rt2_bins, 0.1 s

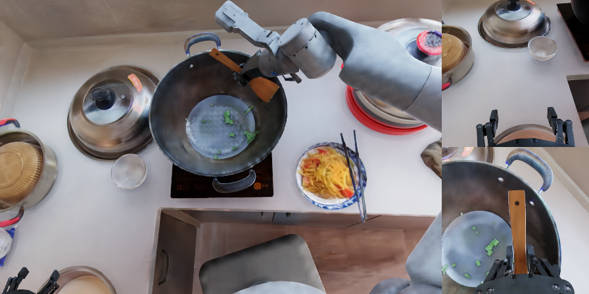R 557 -153 240, 53 32 -78, 57 -82 5, 20. L 259 425 208, 76 -31 -57, -37 -93 1, 70. Camera 146 -56 874, 36 1 -93, -31 -94 -13

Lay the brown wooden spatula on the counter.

0 130 126 128 129 126 124 255 128 128 128 128 128 128 0
